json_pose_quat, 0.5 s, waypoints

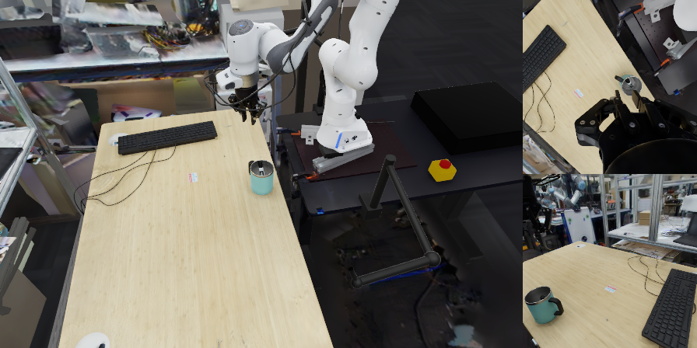R 355 56 308, -7 -11 -99, -81 59 -1, 31. Camera 504 1049 1050, -13 -69 -71, -98 19 0
{"arm": {"position": [0.355, 0.056, 0.308], "rotation": [0.054, 0.451, -0.890, 0.034], "gripper": 0.031}}

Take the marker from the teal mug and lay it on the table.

{"arm": {"position": [0.318, 0.123, 0.177], "rotation": [0.096, 0.719, -0.680, 0.104]}}
